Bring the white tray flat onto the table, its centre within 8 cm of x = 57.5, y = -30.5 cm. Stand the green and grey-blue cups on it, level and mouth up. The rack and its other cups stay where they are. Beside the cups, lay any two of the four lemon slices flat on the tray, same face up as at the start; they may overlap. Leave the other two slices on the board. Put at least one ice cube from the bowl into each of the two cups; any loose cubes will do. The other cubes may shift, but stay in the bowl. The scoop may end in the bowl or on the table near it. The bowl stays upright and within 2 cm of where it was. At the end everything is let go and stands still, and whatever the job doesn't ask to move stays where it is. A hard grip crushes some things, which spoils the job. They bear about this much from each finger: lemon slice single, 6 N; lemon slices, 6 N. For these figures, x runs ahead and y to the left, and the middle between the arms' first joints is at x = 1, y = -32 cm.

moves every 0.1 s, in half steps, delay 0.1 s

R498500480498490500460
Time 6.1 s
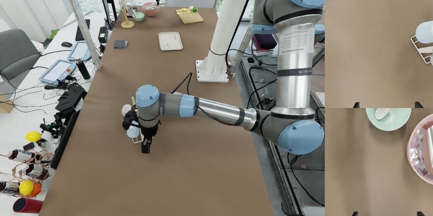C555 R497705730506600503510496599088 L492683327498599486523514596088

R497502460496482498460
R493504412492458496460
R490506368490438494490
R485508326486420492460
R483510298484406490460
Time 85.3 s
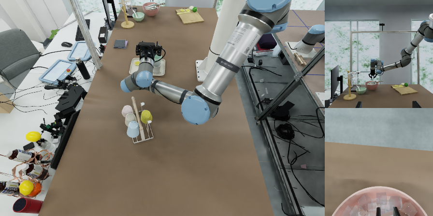C555 R476722790499598521600501504023 L488645473505500600600500495082

R504492502
R504496502
hold
hold
hold
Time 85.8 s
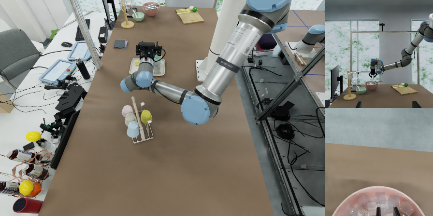C555 R477721790499598521600501504023 L488645473505500600600500495082

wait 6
R496500498
R496500498
hold
hold
hold
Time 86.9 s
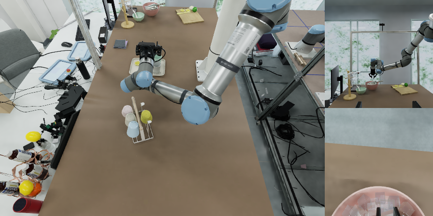C555 R477721790499598521600501504023 L488645473505500600600500495082

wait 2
R508490484
R512482468500498500490
R525468424498494500490
R538458387498490498490
R542454345498480498490
R543452313496472496490
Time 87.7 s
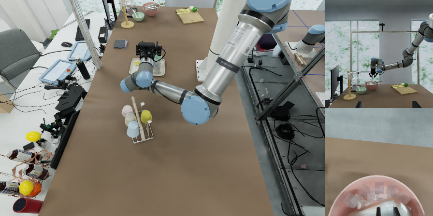C555 R478718783498598520600501506023 L488645473505500600600500495082

R541458293496464496490
R539462279496460494490
R535468273496456494490
R533472270494456494490
R532476268494454494490
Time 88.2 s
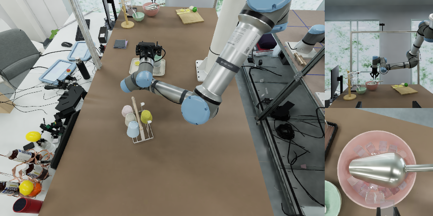C555 R483711752497598518597499524023 L488645473505500600600500495082

R530478268494454494490
R528482266494454494490
R526484266494454494490
R526488266496454494490
R524490266496454494490
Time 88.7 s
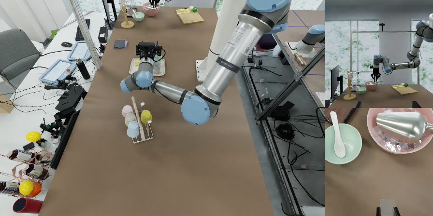C555 R486708716496599514588497547023 L488645473505500600600500495082

R524492266496454494490
R522492266494452494490
R518492264494452496490
R518494266494452496490
R518496266494452496490
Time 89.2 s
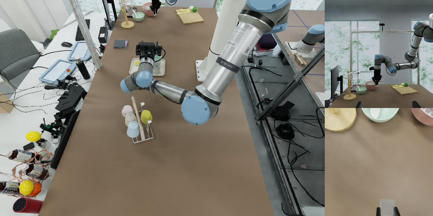C555 R489707681496599511574496567023 L488645473505500600600500495082

R518498266494454496490
R516500264496454494490
R516502264496454494490
R516504264496454494490
R516506264494452494490
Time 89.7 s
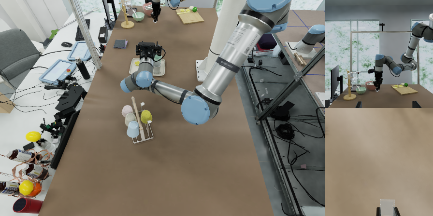C555 R491707645496600507556496583023 L488645473505500600600500495082

R516508266494452496490
R516508266494452496490
R514512266494452496490
R514516266496454494490
R512520266496456494490
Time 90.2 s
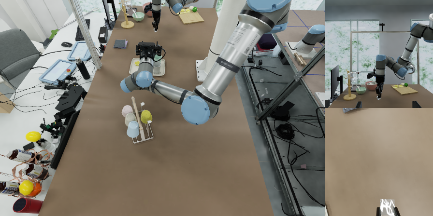C555 R493709610498600503533498594023 L488645473505500600600500495082

R512524266496456494490
R512532268496462496490
R511538270496466496490
R511550282498476498490
R509560294498482498490
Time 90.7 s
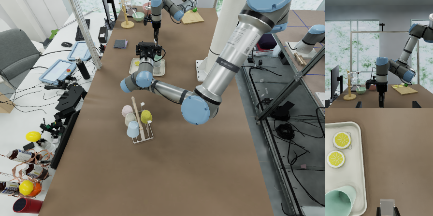C555 R494713574500600501512500599023 L488645473505500600600500495082

R509560332500490500490
R506558368
R503542414
R503528450
R500516474
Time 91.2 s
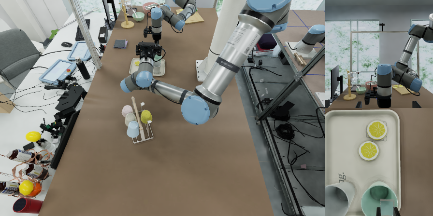C555 R496721551500600500507500600023 L488645473505500600600500495082

R500508488
R500504496
hold
hold
hold
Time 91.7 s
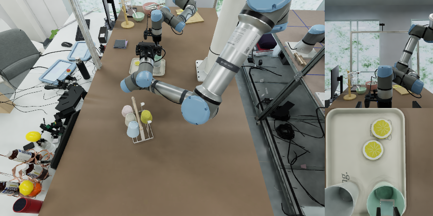C555 R496723548500600500506500600023 L488645473505500600600500495082

hold
R500510500
R500518502
R500544502
R498566502
R500582504
R500590504
R500580504
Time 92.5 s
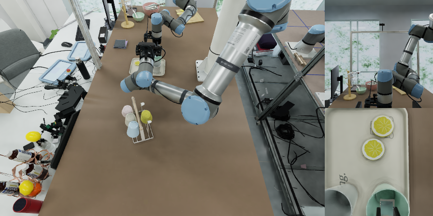C555 R495729548500600500506500600023 L488645473505500600600500495082

R500568506
R500550506
R500534506
R500522504500500498514
R502514504500500498507
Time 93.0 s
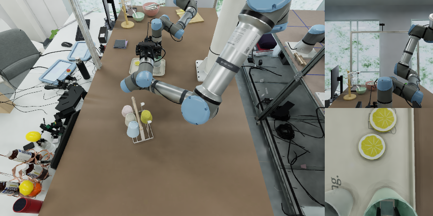C555 R495738548500600500506500600023 L488645473505500600600500495082

R502508504500500498507
R502504502500500500507
R502502502500500500507
hold
hold
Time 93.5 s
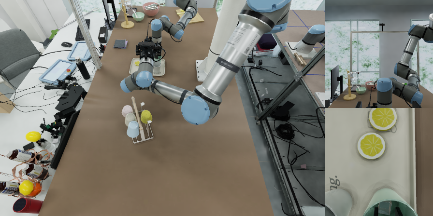C555 R495739548500600500506500600030 L488645473505500600600500495082

hold
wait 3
R498486500
R498472500
R498436508
R496404516
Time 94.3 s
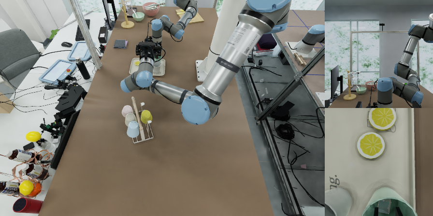C555 R496738548500600500506500600030 L488645473505500600600500495082

R493382552
R491370588
R488380636502502502500
R485394676502504502500
R483414706504508504500
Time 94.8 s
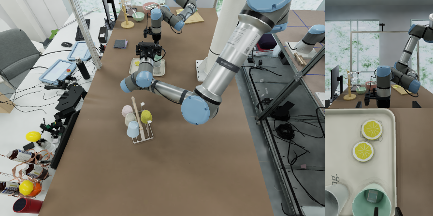C555 R495722558500600500507500600030 L488645473505500600600500495082

R481430724504512506500
R480444734506514508500
R478452738506516510500
R478460742506516512500
R478466742506518512500
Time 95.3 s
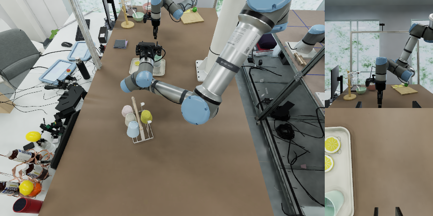C555 R492712591497600503513498599030 L488645473505500600600500495082

R478472744508518512500
R476476744508518512500
R476480746508518512500
R476482746508518512500
R476486746506518512500
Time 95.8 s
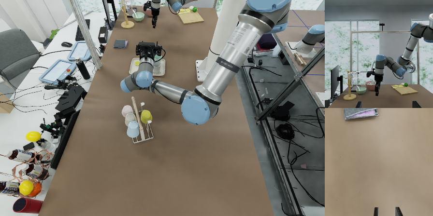C555 R488708628491599507522495597030 L488645473505500600600500495082

R476488746506518512500
R474490746506518512500
R474494748508518512500
R472498748508518512500
R472500748508518512500
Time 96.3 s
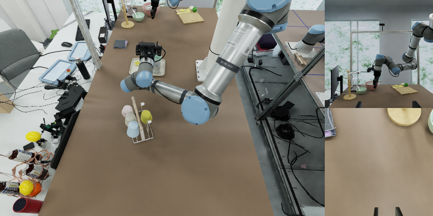C555 R484706664485598512531493595030 L488645473505500600600500495082

R472502748508518512500
R472504748508518512500
R470508748508518512500
R470510748508518512500
R468514748508518512500
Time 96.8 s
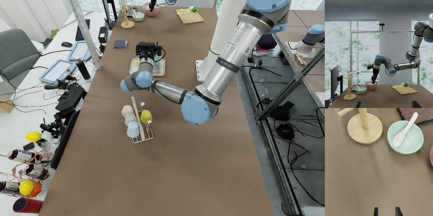C555 R479706701480596518540492591030 L488645473505500600600500495082

R468516748508518512500
R466520748508516512500
R462522745506516512500
R456528743506514510500
R452534741506514510500
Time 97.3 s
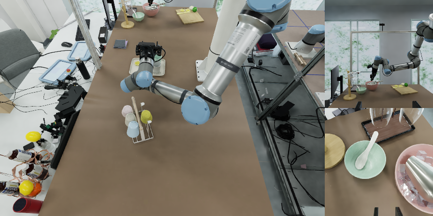C555 R474709738476594523549491587030 L488645473505500600600500495082

R449544729504510508500
R443554717502508506500
R447552677
R454548639
R469532592
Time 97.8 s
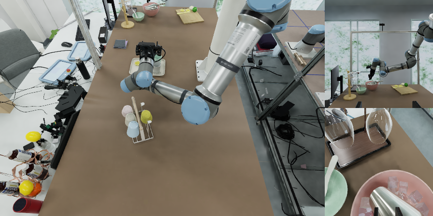C555 R466717772474593527554491584030 L488645473505500600600500495082

R479520554
R488510528
R494504514
R496500506
R496498504
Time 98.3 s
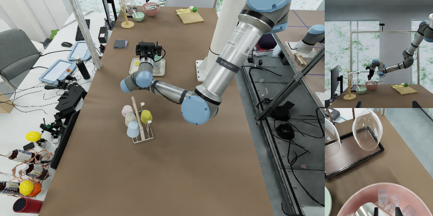C555 R463720781474593527554492583030 L488645473505500600600500495082

R498498502
hold
hold
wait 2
R496510500500500500505
R494520502500500500505
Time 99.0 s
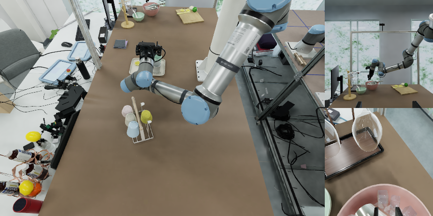C555 R463720781473593526554492584030 L488645473505500600600500495082

R486544508500500502505
R480566512502500504505
R478576516
R476582518
R480572516
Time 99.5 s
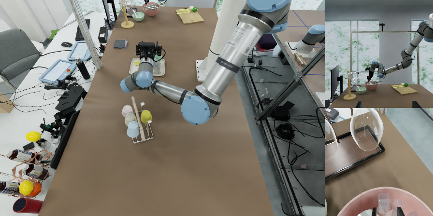C555 R461726782472592527554492584035 L488645473505500600600500495082

R482562514
R488546510
R490536508
R494524506
R496516504
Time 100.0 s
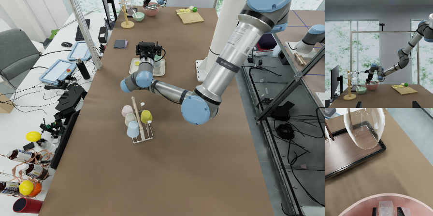C555 R458735785472592527554492584035 L488645473505500600600500495082

R498510502500500500465
R500506500500500500465
R500504498500500500465
hold
R502500498500500500475
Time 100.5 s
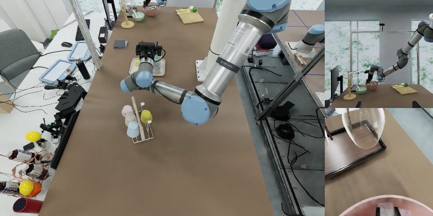C555 R458736785472592527554492584024 L488645473505500600600500495082

R502498496500500500476
R506484492500500500476
R512472490
R520452486
R524436484
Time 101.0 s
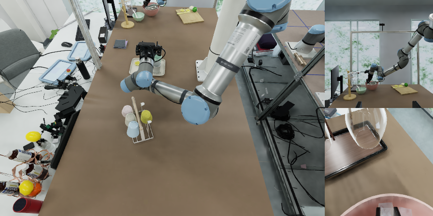C555 R458735784471592527554492584024 L488645473505500600600500495082

R524436484
R522442486
R518458490
R514474494
R510486498
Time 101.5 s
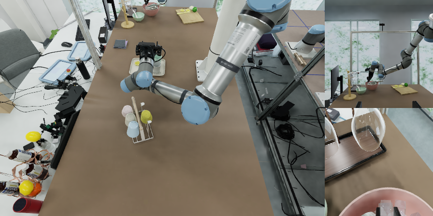C555 R460726782471592527554492584024 L488645473505500600600500495082

R508492500
R506496502
R504498502
hold
hold
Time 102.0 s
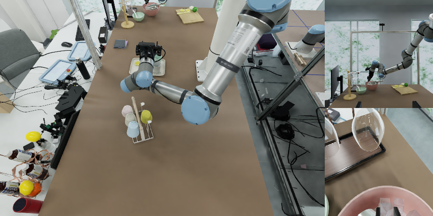C555 R461725781471592527554492584024 L488645473505500600600500495082

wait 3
R506494484
R512484468
R525468422498498498490
R536456383
R542452341496494494490
R547450309496492494490
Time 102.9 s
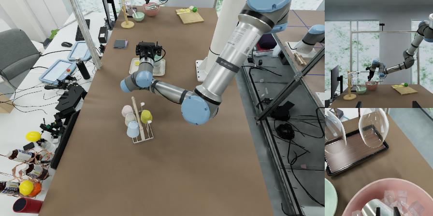C555 R464722774472592527554492584024 L488645473505500600600500495082

R547454289496490492490
R545458275494488490490
R544464269494486490490
R540468267494486490490
R540472265494484490490
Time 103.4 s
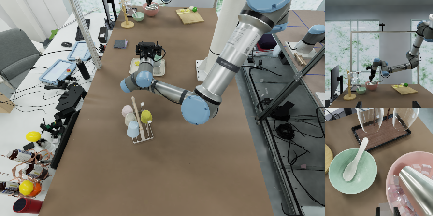C555 R470715743474594523549492587024 L488645473505500600600500495082

R538476263494484490490
R536478263494484488490
R536480263494486488490
R534482262494486488490
R534484262494486490490
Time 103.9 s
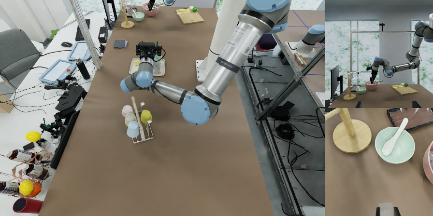C555 R475712708478596518542492591024 L488645473505500600600500495082

R530486260494484490490
R530486260494484490490
R530488260494484490490
R530490260494484490490
R530490260494486490490
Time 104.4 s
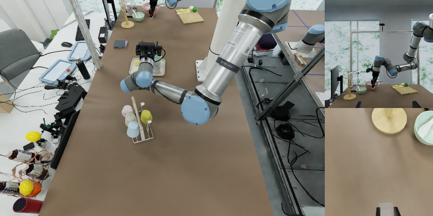C555 R480710672483598514534493594024 L488645473505500600600500495082

R528492260494486490490
R528494260494486490490
R528494260494484490490
R528496258494484490490
R528498258494484490490
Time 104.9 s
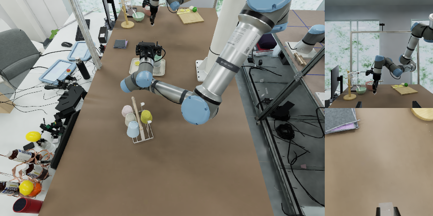C555 R483709636487599509526494596024 L488645473505500600600500495082

R528500258494484488490
R528502258492484488490
R528506260494486488490
R528506260494486490490
R528510260494486490490
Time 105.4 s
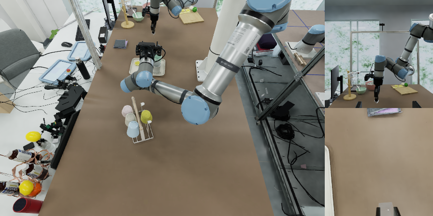C555 R487709600492600505518496598024 L488645473505500600600500495082

R526512260494486490490
R526516260494486490490
R526518260494486490490
R526524262494488492490
R524530262496490492490
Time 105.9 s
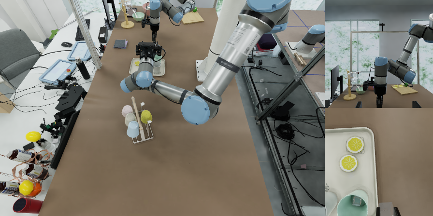C555 R490712565497600502511498599024 L488645473505500600600500495082

R521544274496492494490
R521554284498494496490
R517556326
R514554362
R511538408
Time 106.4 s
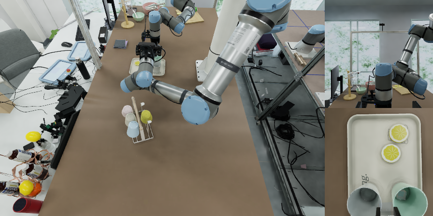C555 R493719533500600500507500600024 L488645473505500600600500495082

R507524444
R504512468
R504506482
R502502490
R502500494
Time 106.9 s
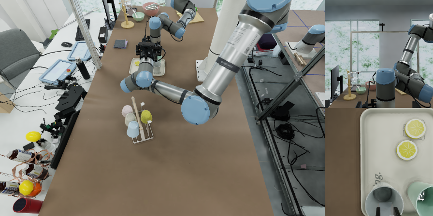C555 R494723524501600500506500600024 L488645473505500600600500495082

hold
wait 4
R500508502
R500518504
R498544504
R498568504
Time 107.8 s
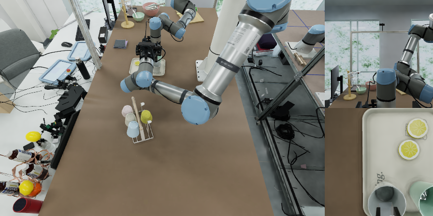C555 R494723523500600500506500600024 L488645473505500600600500495082

R500584506
R500592506
R500582506
R500572504
R500552504
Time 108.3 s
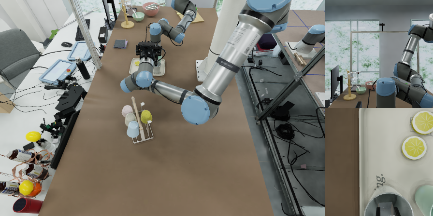C555 R494734523500600500506500600024 L488645473505500600600500495082

R500538504
R502524504500500500514
R502516504500500500507
R502512504500500500507
R500508504500500500507
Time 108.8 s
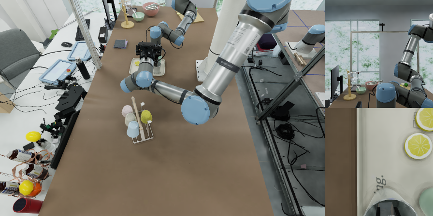C555 R494739523500600500506500600024 L488645473505500600600500495082

R500506504500502500506
R500504504
hold
hold
hold
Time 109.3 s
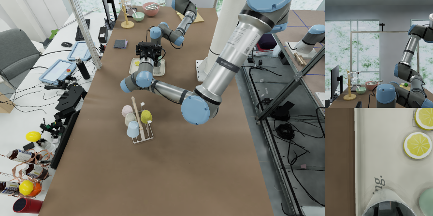C555 R494740524500600500507500600031 L488645473505500600600500495082

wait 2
R500488498
R500480498
R500454498
R500434500
R502406504500498500540
R506386506500498500540
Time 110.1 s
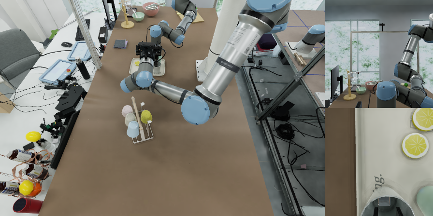C555 R494736524500600500507500600031 L488645473505500600600500495082

R516368516500498500540
R526358524500500500540
R537354537500500500540
R549356547500500500532
R555364553500500500518
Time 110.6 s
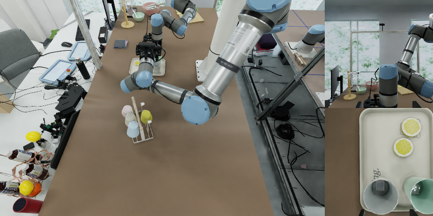C555 R497716526500600500507500600070 L488645473505500600600500495082

R559374555500500500517
R551398549500500500511
R543418541
R528446528
R516466518
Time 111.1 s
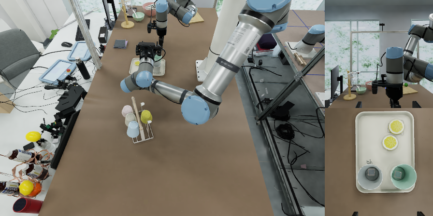C555 R505699533500600500507500600088 L488645473505500600600500495082

R508482510
R504490506
R500494504
R500498502
hold
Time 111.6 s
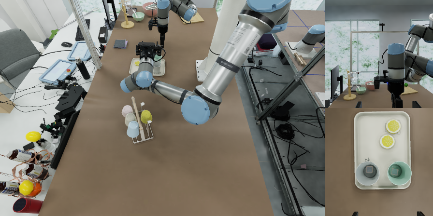C555 R507696535500600500507500600088 L488645473505500600600500495082

hold
hold
hold
hold
hold
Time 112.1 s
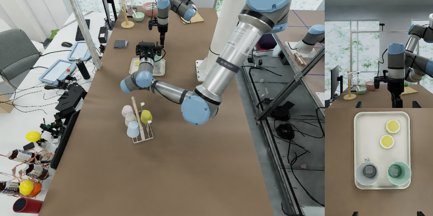C555 R507696535500600500507500600088 L488645473505500600600500495082

hold
hold
hold
hold
hold
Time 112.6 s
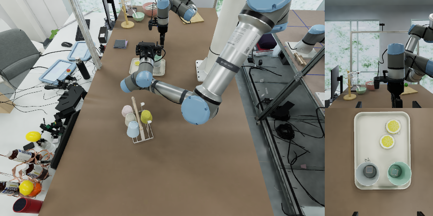C555 R507696535500600500507500600088 L488645473505500600600500495082

hold
hold
hold
hold
hold
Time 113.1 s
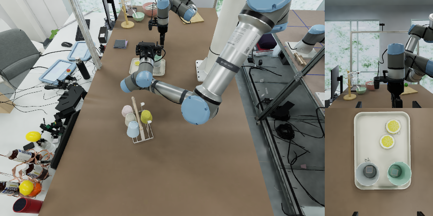C555 R507696535500600500507500600088 L488645473505500600600500495082

done
